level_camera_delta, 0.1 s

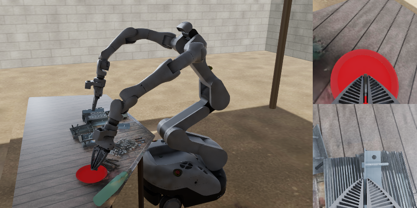R -462 767 1989, -25 96 -7, -27 0 96, 2. L -317 808 1275, -39 87 -31, -82 -18 54, 5. Base. Camera 854, 0 34 94, 100 0 0

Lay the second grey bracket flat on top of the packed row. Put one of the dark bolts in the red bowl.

R501502500500500500498 L499501502500500500495 B500500500
